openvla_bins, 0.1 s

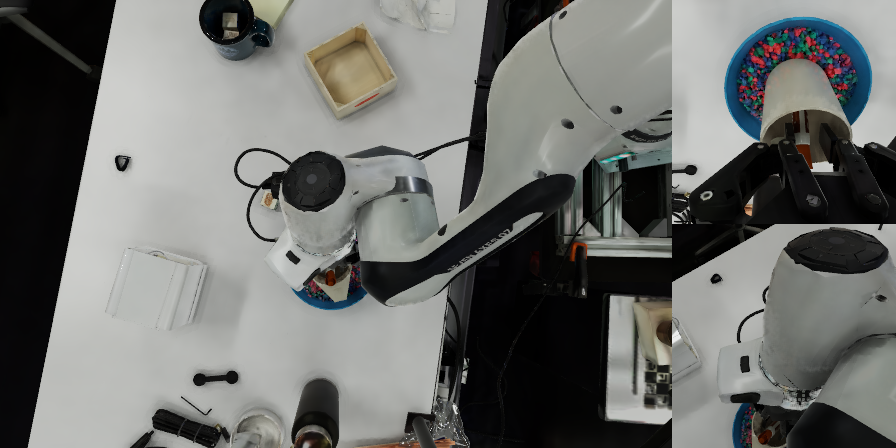R -8 70 846, 4 34 94, 100 -7 -2, 30. Camera 981, 0 -7 -100

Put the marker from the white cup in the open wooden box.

128 128 128 129 127 129 78
